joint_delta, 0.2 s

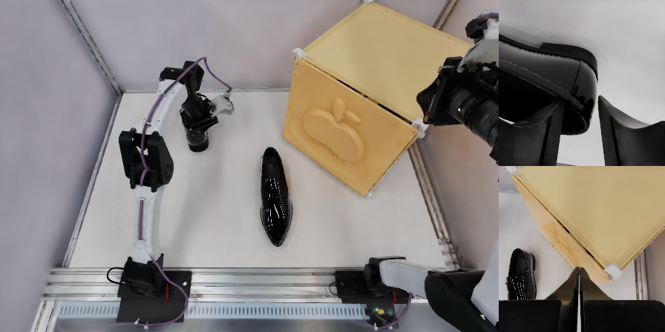R joints 4 72 124 -74 0 0, 255 -285 479, 93 7 -37, 8 -100 1, 0. L joints -11 139 135 -79 10 61, 476 212 92, 10 -21 -97, -96 -29 -3, 35. Camera -114 16 859, 51 3 -86, 1 -100 -3

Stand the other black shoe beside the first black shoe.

L507507480489479526465
